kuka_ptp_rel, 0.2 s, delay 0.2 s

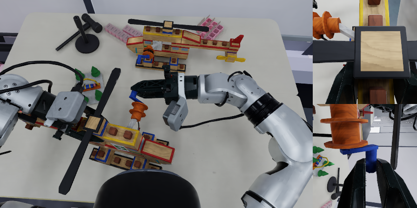R joints -95 -59 79 11 12 -49 10, 285 40 287, 3 98 -18, 5 17 98, 11. L joints -94 95 -64 -9 -70 17 -89, 195 109 274, -22 -78 -58, -96 28 0, 31. Camera 63 -5 700, 42 1 -91, 1 -100 0

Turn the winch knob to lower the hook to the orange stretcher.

R: PTP_REL {A1 0.26, A2 0.22, A3 -0.08, A4 0.35, A5 -0.50, A6 -0.04, A7 -0.15}
R: GRIP(34.2)
L: GRIP(0.0)
